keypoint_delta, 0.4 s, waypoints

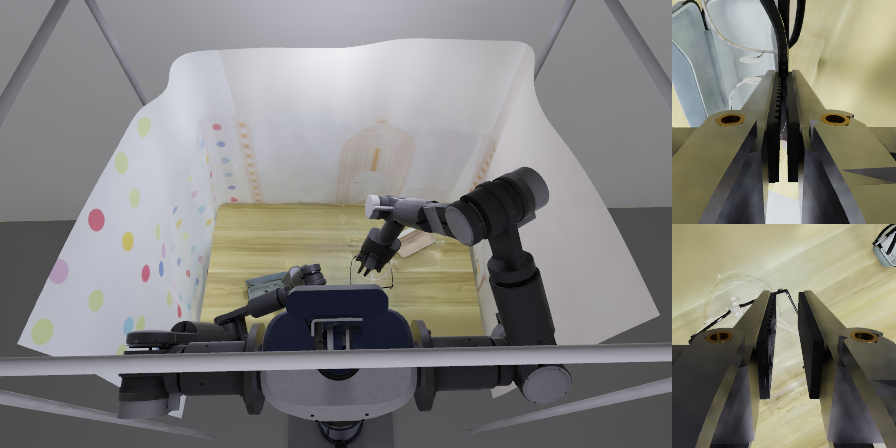R 72 1129 499, -25 97 -4, -88 -21 43, 12. L -193 1315 499, -34 93 16, 22 24 -95, 3. Camera 1419, -1 86 51, 100 1 0

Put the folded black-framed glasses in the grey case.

R500501499497499502504500498 L498505496497497509498499500
